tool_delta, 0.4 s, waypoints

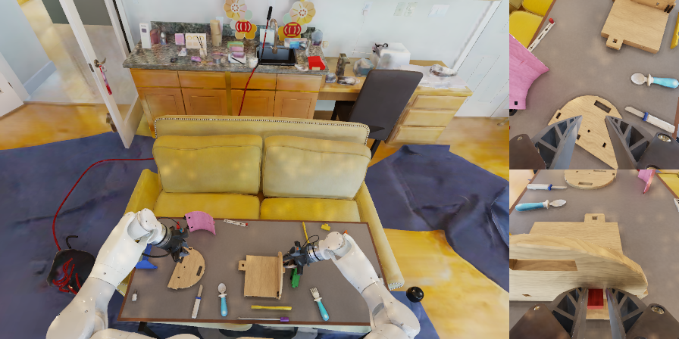R 167 1178 492, -71 70 3, 3 0 100, 16. L -249 1044 487, 39 91 14, 33 0 -94, 25. Camera 1451, 2 74 67, 100 -3 0

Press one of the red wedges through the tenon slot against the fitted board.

R491498509501499501484 L500500500500500500501
